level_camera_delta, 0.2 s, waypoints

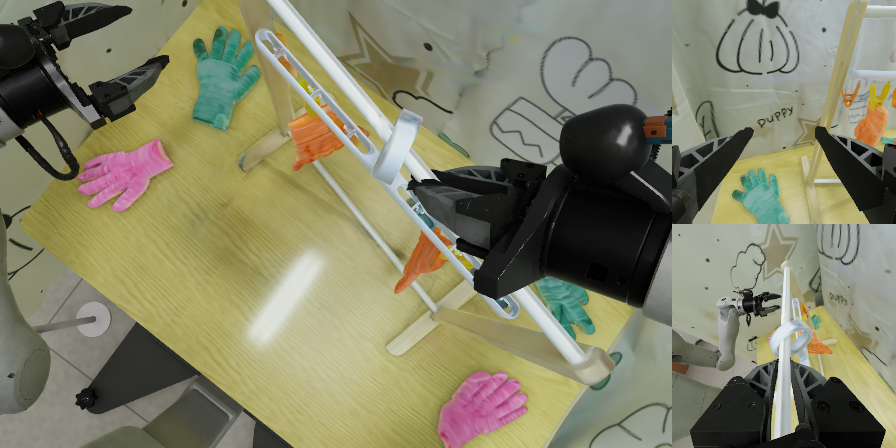R 65 339 72, -72 59 37, 67 47 57, 14. L -233 473 277, 76 26 59, 62 -3 -78, 82. Camera 783, -1 99 11, 100 1 0

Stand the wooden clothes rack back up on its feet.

R499507501498499501486
